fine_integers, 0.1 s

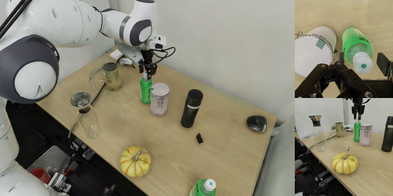R 643 11 203, -1 0 -100, 31 95 0, 58. Camera 102 -364 779, 55 37 -75, 56 -83 0
64341,1059,20349,-4861,-30944,-18,5822

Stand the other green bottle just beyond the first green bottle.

65172,1088,19760,-4852,-31033,-44,5771
